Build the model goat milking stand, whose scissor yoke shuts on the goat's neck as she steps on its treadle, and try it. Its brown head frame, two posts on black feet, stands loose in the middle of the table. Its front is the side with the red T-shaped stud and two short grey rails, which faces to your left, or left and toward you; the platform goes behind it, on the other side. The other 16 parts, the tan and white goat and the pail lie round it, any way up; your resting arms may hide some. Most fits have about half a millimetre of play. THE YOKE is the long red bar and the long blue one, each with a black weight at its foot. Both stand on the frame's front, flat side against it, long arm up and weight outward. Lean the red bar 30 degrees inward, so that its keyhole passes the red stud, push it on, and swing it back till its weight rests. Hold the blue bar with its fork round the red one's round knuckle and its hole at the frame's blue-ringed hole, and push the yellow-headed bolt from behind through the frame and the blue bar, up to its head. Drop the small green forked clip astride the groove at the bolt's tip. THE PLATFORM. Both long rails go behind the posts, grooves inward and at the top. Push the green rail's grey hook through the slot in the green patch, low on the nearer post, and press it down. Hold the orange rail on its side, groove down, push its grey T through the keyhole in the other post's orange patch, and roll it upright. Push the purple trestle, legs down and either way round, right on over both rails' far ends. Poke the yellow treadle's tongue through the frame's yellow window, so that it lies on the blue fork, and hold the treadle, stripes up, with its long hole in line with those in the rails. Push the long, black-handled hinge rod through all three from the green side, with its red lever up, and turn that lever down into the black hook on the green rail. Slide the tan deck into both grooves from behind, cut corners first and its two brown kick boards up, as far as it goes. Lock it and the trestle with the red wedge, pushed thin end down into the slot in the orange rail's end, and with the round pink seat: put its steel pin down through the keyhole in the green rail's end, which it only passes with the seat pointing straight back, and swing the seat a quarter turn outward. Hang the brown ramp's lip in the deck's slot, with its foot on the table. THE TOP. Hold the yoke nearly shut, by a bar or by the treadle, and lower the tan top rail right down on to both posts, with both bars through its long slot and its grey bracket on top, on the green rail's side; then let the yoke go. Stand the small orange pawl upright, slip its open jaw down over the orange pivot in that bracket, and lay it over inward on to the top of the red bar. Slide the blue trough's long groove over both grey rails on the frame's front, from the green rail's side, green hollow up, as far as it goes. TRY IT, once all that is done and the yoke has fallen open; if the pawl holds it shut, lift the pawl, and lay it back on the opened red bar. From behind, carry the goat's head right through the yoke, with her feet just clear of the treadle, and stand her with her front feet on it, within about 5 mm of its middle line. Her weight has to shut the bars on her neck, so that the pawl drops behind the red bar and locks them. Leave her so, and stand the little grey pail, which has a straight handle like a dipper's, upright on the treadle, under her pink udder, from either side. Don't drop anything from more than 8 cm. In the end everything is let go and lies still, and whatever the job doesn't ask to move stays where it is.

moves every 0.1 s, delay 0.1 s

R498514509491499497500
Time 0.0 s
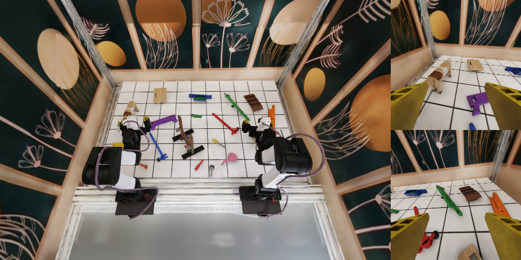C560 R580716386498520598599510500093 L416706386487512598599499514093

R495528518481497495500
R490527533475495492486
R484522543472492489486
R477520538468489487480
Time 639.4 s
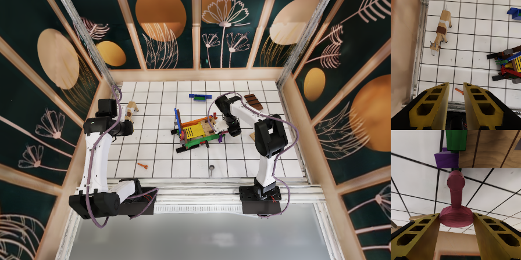C560 R551725377526596509468500595052 L417686356497587549600499507020

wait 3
R498503502501500501490
R498506503501501502490
R498509503
R498512503
R499514501
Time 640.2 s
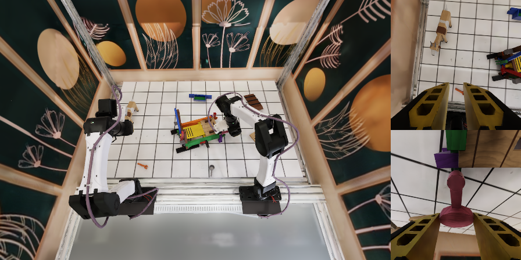C560 R551726377525596509469499595052 L417686356497587549600499507020

R500515500500501501490
R500512500
R500509501
R500507501
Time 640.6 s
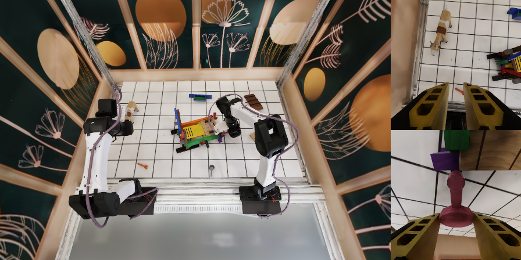C560 R551728377524597509469499595052 L417686356497587549600499507020

R500507501
R500507501
R500507501
R500506501
R500505501
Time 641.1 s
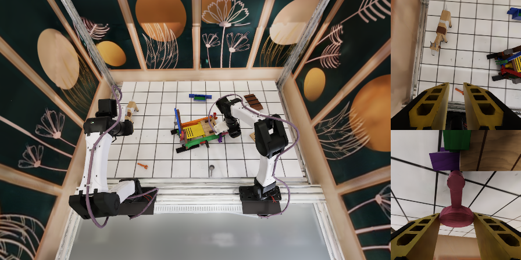C560 R551729377524597509469498595052 L417686356497587549600499507020

R500504501
R500504501
R500503500
R500503501
R500503500
R500503500
R500503500
R500503500
R500503500
R500502500
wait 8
R503499495500509496490
R506497489500519493490
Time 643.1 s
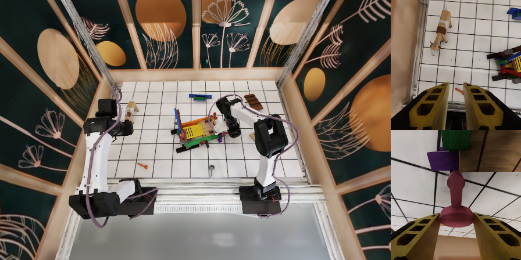C560 R551729377524597509470498595052 L417686356497587549600499507020

R505497486501527494490
R503498484501530496490
R502498483501532497490
R501498482501533497490
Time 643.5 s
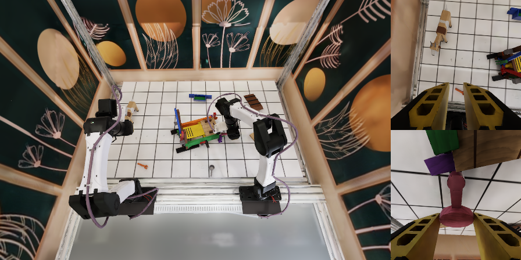C560 R552729373526596503493499600051 L417686356497587549600499507020

R500499481501536497490
R498499480501537497490
R496499480502538497490
R494499480502539497490
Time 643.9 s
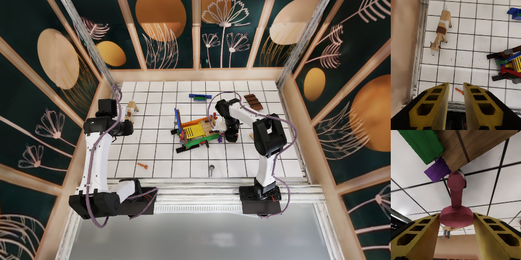C560 R552729367526596494526499597051 L417686356497587549600499507020

R492499481502540497490
R490500482502541498490
R488500484502540498490
R487500485502540498490
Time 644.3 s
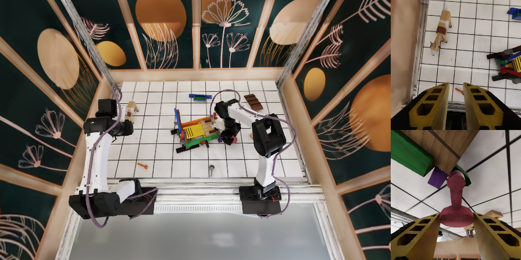C560 R550729361523596485559499580051 L417686356497587549600499507020

R487500487502538498490
R486501489503537498490
R487501492503533497490
R488501494503530497490
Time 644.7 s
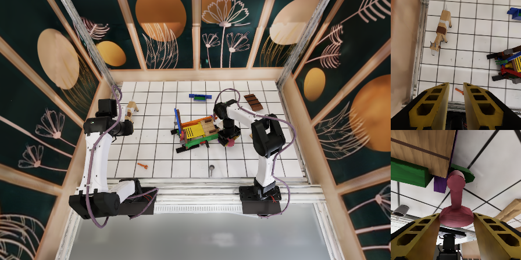C560 R546729356516596478584498554051 L417686356497587549600499507020

R490501496502523498490
R493501497502517498490
R496501499502510498490
R499501500502505498490
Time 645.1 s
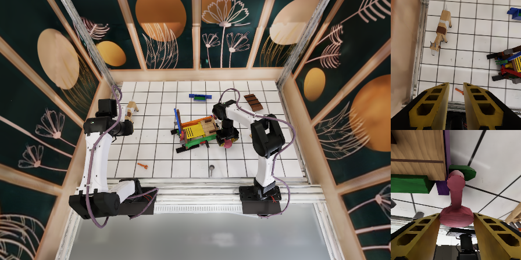C560 R542729354511596475594498534051 L417686356497587549600499507020

R500501500502502498490
R501501501502501498490
R501501501502500498490
R502501501
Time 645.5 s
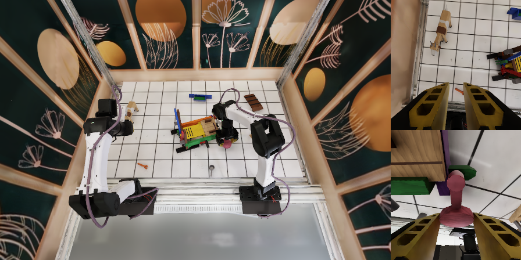C560 R542729354510596475595498530051 L417686356497587549600499507020

R502501501
hold
R502500499501499498514
R502500498500499498511
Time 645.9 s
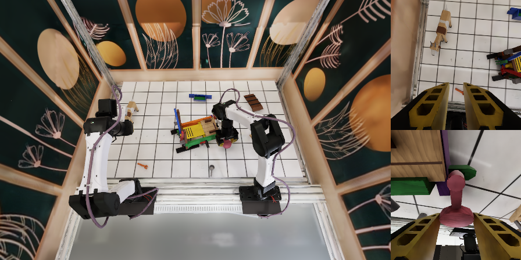C560 R541729353510596475595497530051 L417686356497587549600499507020

R503494497499499497510
R505484496498499497500
R501472502500498498500
R498462508502498499500
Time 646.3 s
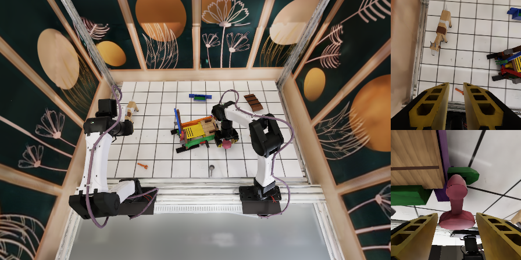C560 R541731353511596474596497529062 L417686356497587549600499507020

R499465506
R504474497499498498500
R509482489497498496500
R509484489496498496500
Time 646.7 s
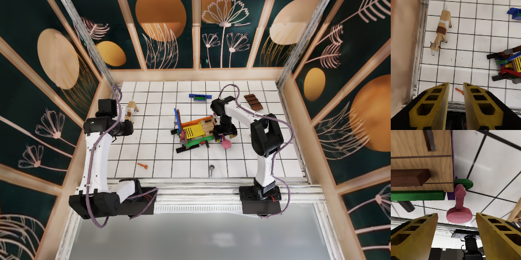C560 R539726358508598479596498529062 L417686356497587549600499507020

R509484490497498496500
R508484490497498496500
R507485492498498497500
R506487494499498498500
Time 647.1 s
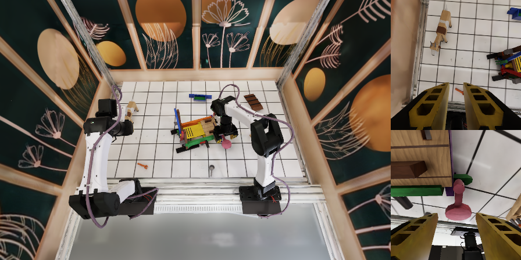C560 R540725357510597477596497529062 L417686356497587549600499507020

R505490495
R503492497
R501493500
R500494501
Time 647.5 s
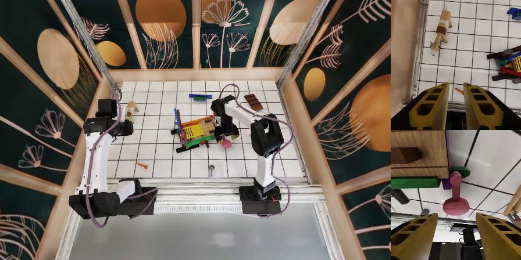C560 R541723355512596475595495530062 L417686356497587549600499507020

R499496501
hold
hold
hold
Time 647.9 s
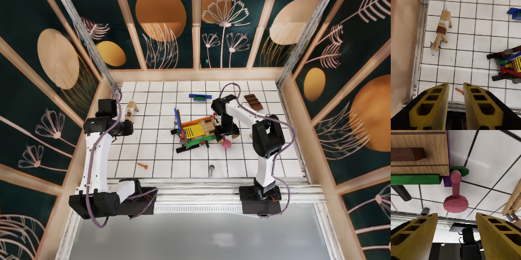C560 R541721355512596476595496531062 L417686356497587549600499507020

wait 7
R499489508500499501500
R499477515499498502500
R502474545506498508507
R507482566510499511507
R522499580512501511511
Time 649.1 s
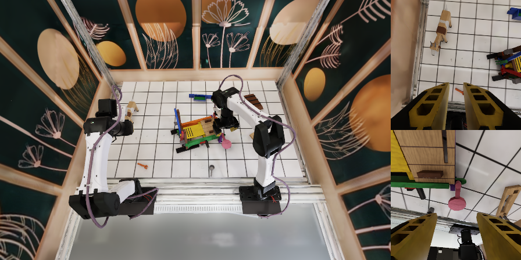C560 R538713362507599485594499534065 L417686356497587549600499507020

R528509585513501511508
R532514585516500511512
R533514589520499511509
R540515587522499509512
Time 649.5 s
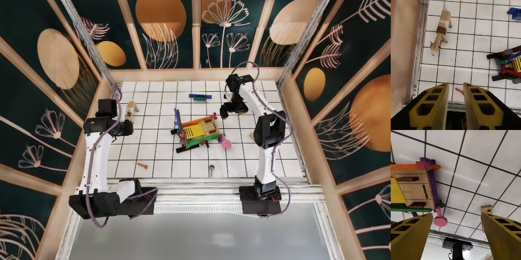C560 R550710389498600501596502529082 L417686356497587549600499507020

R545516587524499508508
R551518584525499506505
R556518582526499505500
R559521579526499503500
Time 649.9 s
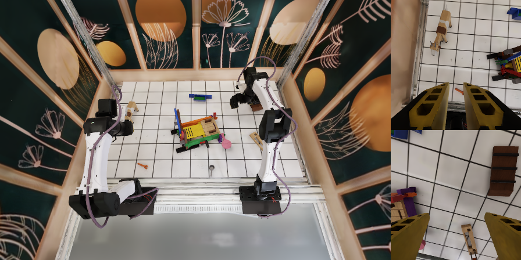C560 R567713409494598520596500527092 L417686356497587549600499507020

R561524577526500501500
R555533570522500500500
R549542563518501500500
R530544547512500501500
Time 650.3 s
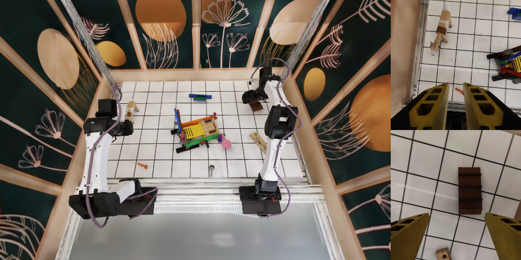C560 R587720424497593536597494524092 L417686356497587549600499507020

R516542533507500503500
R506527524506499503500
R503516521506499503500
R504510520507500503500
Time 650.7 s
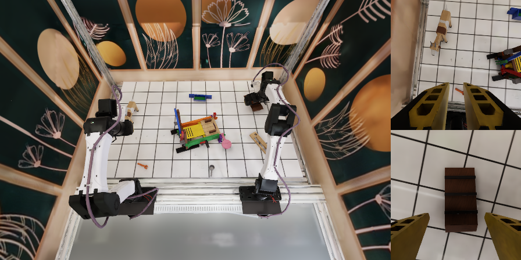C560 R592730429497593537597494523092 L417686356497587549600499507020

R504509519507500503500
R504510518506500503500
R503511517506500503500
R504510515505500502500
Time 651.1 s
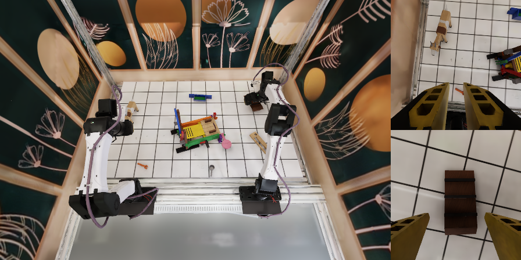C560 R592731431497592539597494523092 L417686356497587549600499507020

R504505511504500502500
R504500508503500501500
R502497506
R500497504
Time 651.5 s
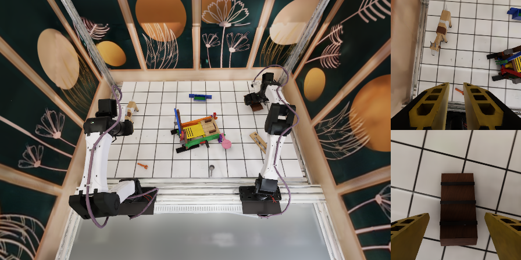C560 R593733434495591541597495523092 L417686356497587549600499507020

hold
R499502498
R499502498
R499502498
R499502498
R499502498
R499501498
R499501498
R499501498
R499501498
R500497500504500502500
R500493501508499504500
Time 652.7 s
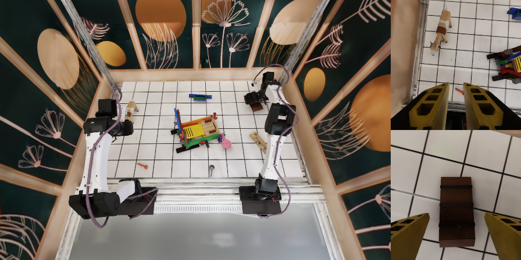C560 R593733435495590543597495523092 L417686356497587549600499507020

R502494494509499505500
R507484491511499505500
R510474492512500504500
R510470496511501502500
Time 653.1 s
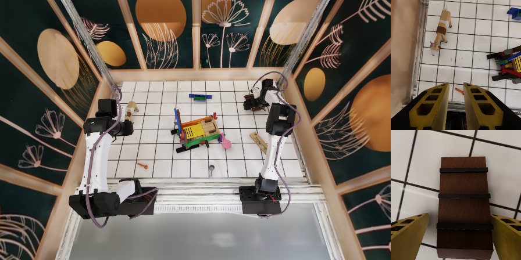C560 R592742430490591540597500524092 L417686356497587549600499507020

R506473500509501501500
R502476502508500500500
R501476503507500500500
R501475503507500500500
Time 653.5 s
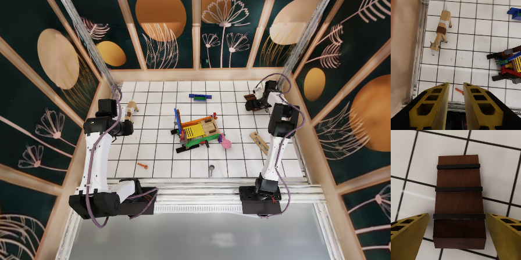C560 R594741428489589543597501523092 L417686356497587549600499507020

R502473504507500500500
R502474504507500500500
R502476504506500500500
R502482503505500500500
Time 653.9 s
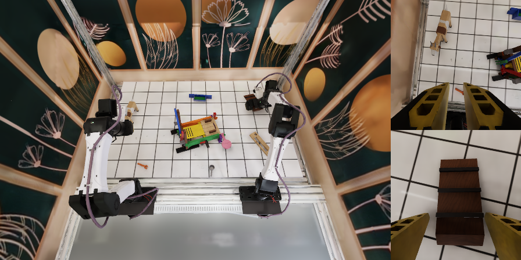C560 R594738428489588546597500523092 L417686356497587549600499507020

R502492501
hold
R501504498
R500503499
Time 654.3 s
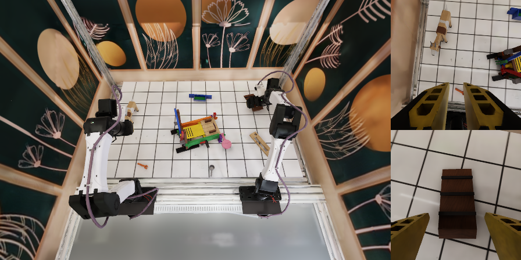C560 R594734429489586550597499523092 L417686356497587549600499507020

R500503500
R500503500
R500503500
R500503500
R500503500
R500502500
R500502500
R500504497494501498500
R500504495490502496500
R499502501489502494500
R497506505488502493500
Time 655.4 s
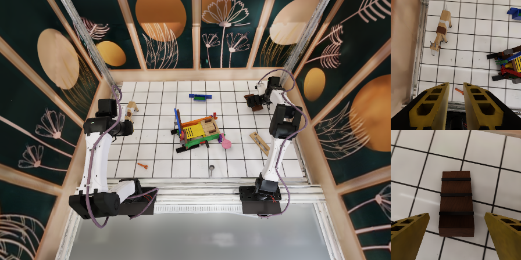C560 R595730430490586549597499523092 L417686356497587549600499507020

R494515507489501494500
R489520506491500496500
R490522499492500497500
R494520495492501497500
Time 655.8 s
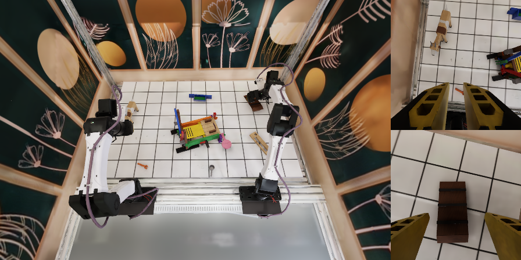C560 R595728436493587548597495523092 L417686356497587549600499507020

R497517494493501497500
R497515495494501497500
R496515495494501498500
R496515495494501498500
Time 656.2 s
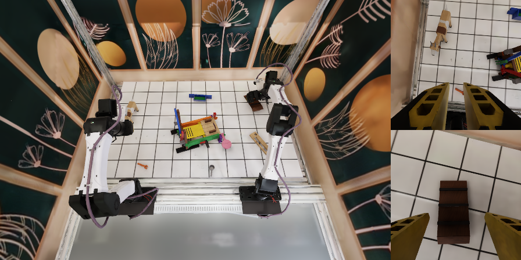C560 R595729436493588547597495523092 L417686356497587549600499507020

R496514496495501498500
R497509496496501499500
R499504498
hold
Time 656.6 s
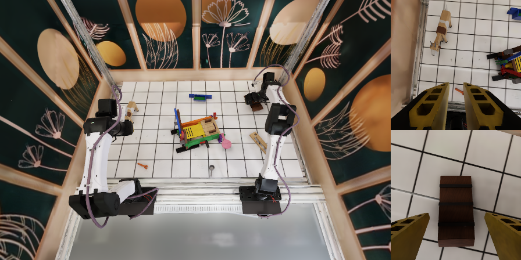C560 R593733434495590542597495524092 L417686356497587549600499507020

R502498501
hold
hold
hold
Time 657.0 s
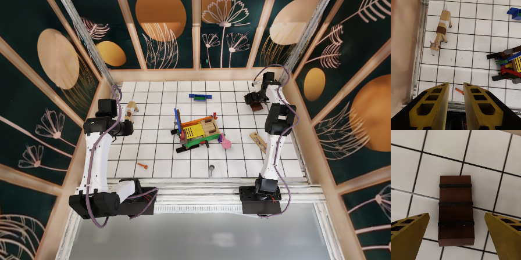C560 R593733434495591542597495523092 L417686356497587549600499507020

R501496502505499502500
R501492504509498504500
R501493497510498505500
R501485493513498507500
R505477493513499506500
R507471498513499504500
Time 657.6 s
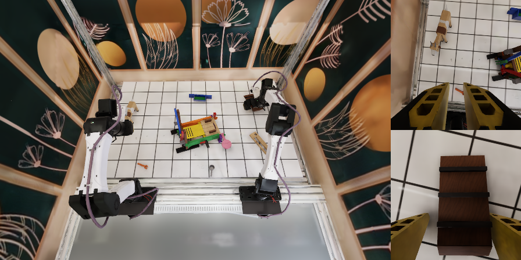C560 R592742428491592539597499523092 L417686356497587549600499507020

R505470505512499503500
R501475507510498502500
R500476507509498502500
R500476506509498502500
